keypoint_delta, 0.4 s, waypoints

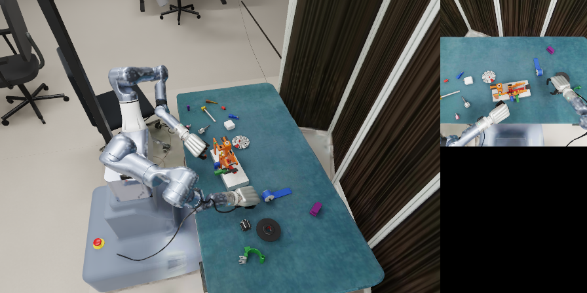R 86 1041 608, -29 82 50, 90 7 42, 51, tips -24 91 116, -39 133 135, -34 77 77, -48 82 64, -65 80 58. L -90 1061 891, 40 89 20, 48 -2 -88, 12, tips -6 102 109, 12 111 143, 13 82 71, 32 78 72, 49 80 66. Camera 1142, -1 75 67, 100 1 0

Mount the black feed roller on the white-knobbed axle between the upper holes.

R529515451481506454497530455t500499501i500501500m500500500 L492507581506499504479500524t501498504i500505502
